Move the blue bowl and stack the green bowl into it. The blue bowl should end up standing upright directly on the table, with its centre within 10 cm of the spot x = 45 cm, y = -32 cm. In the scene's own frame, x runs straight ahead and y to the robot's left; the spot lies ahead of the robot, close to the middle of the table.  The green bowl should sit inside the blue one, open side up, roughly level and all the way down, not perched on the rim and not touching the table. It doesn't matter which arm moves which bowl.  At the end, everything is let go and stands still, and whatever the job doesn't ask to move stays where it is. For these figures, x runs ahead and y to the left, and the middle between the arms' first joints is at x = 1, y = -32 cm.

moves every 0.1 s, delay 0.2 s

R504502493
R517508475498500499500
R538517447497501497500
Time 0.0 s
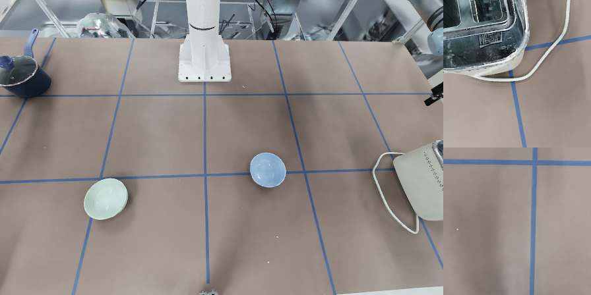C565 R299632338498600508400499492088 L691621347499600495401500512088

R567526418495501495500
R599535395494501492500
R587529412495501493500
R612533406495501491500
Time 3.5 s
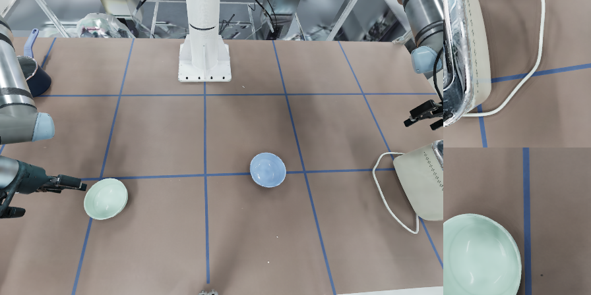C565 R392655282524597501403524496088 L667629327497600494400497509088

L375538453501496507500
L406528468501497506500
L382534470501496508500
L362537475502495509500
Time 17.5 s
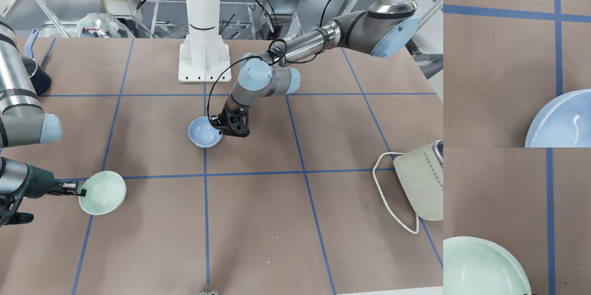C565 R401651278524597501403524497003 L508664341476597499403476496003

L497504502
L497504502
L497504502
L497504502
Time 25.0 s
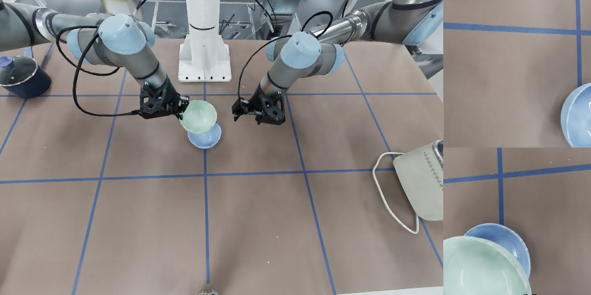C565 R472640344524597501403524496003 L530645343475597499403475497088

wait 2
R501506498
R503511497
R505517496
R507520495
R507520495
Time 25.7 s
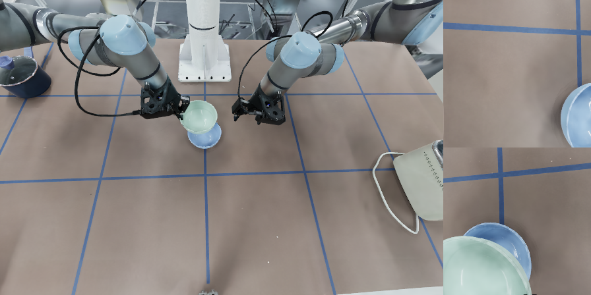C565 R472641344524597501403524496003 L530645343475597499403475497088

R507521495
R507521495
R507520496
R507519496
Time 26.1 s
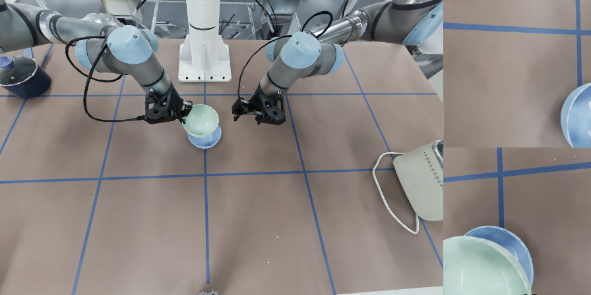C565 R474646343524597501403524496003 L530645343475597499403475497088

R506518496
R506517496
R504513497
R503512498
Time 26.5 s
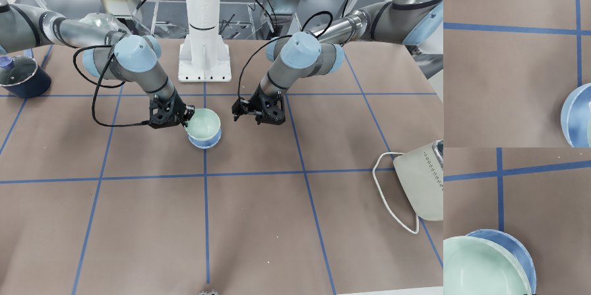C565 R475651342524597501403524496003 L530645343475597499403475497088

R502511499
R501511499
R501511499
R501510499
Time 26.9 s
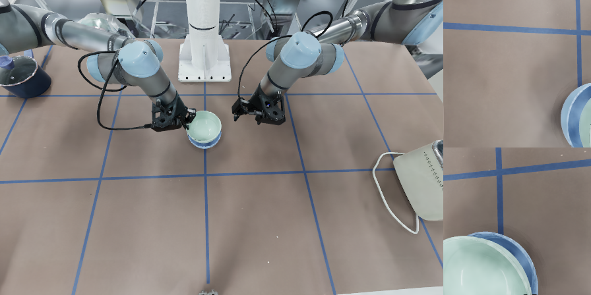C565 R476653341524597501403524496003 L530645343475597499403475497088

R501509499
R501508499
R501508500
R500507500
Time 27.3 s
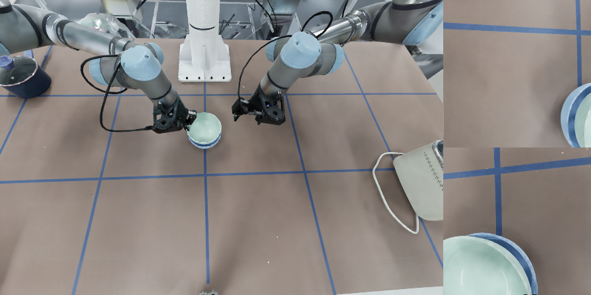C565 R476656341524597501403524496003 L530645343475597499403475497088

R500507500
R500506500
R500506499
R500505499
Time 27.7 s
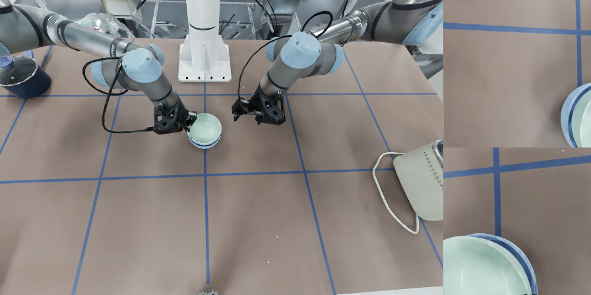C565 R477657341524597501403525496003 L530645343475597499403475497088

R500505499
R500505500
R500505500
R500505500
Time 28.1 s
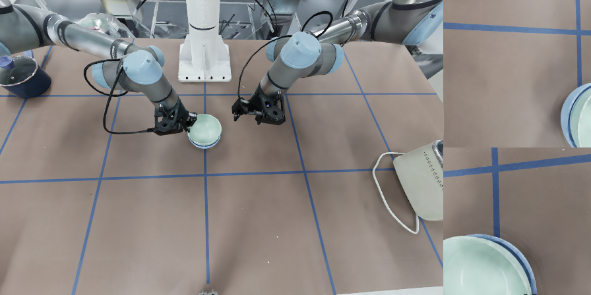C565 R476658341524597501403524496003 L530645343475597499403475497088

R500505500
R500505499
R500505499
R500504499
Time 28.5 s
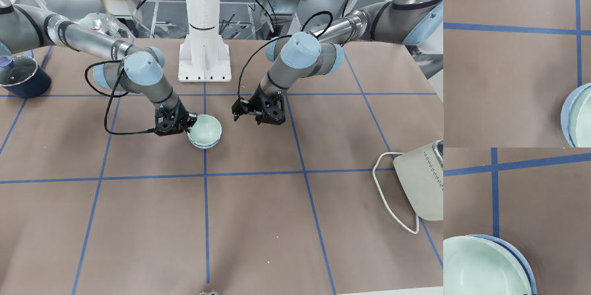C565 R477659341524597501403524496003 L530645343475597499403475497088

R500503500
hold
hold
hold
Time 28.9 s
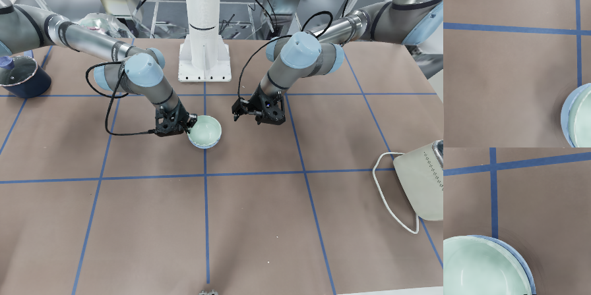C565 R477660341524597501403524496003 L530645343475597499403475497088

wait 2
R500499500500501500540
R499498500500501500540
R498492500500501500540
R497486500500500500540
R495482499500500500540
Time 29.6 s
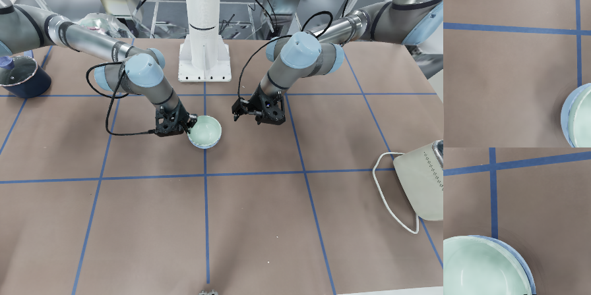C565 R477660341525597501403525496010 L530645343475597499403475497088

R492479498500500500540
R491477498500500500540
R490476499500500500540
R490476499500500500540
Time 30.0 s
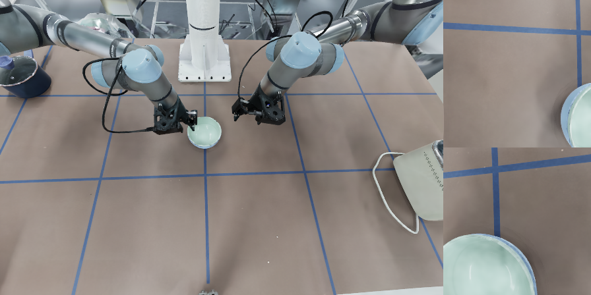C565 R476656341525597501403525496046 L530645343475597499403475497088

R490477499500500500532
R489477499500500500518
R489477499500500500507
R489476499
